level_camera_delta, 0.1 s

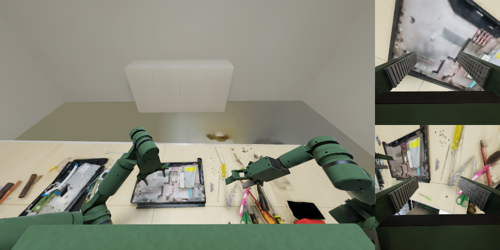R 201 573 248, -45 89 9, 89 45 0, 84. L -176 666 315, 1 100 0, 89 0 45, 84. Base. Camera 724, -1 66 75, 100 1 0

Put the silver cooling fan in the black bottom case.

R500500500500500500501 L447501510500481501502 B500500500
